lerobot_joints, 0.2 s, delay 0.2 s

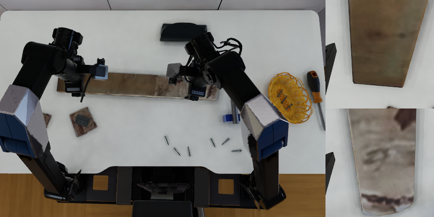R joints 31 130 -117 65 14 -52, 349 -75 79, 7 30 -95, 99 -10 4, 97. L joints -10 120 -102 68 0 77, 351 274 71, 6 -1 -100, -100 -5 -6, 97. Camera 151 2 840, 14 1 -99, 3 -100 0
{"right_j1.pos": 30.9, "right_j2.pos": 129.9, "right_j3.pos": -116.7, "right_j4.pos": 64.6, "right_j5.pos": 13.9, "right_j6.pos": -52.4, "right_grip.pos": 100, "left_j1.pos": -9.7, "left_j2.pos": 120.2, "left_j3.pos": -101.6, "left_j4.pos": 67.9, "left_j5.pos": 0.1, "left_j6.pos": 77.2, "left_grip.pos": 100}

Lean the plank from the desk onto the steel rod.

{"right_j1.pos": 32.4, "right_j2.pos": 134.3, "right_j3.pos": -122.5, "right_j4.pos": 68.6, "right_j5.pos": 14.4, "right_j6.pos": -54.0, "right_grip.pos": 100, "left_j1.pos": -10.4, "left_j2.pos": 123.8, "left_j3.pos": -105.9, "left_j4.pos": 71.2, "left_j5.pos": 0.0, "left_j6.pos": 79.7, "left_grip.pos": 100}
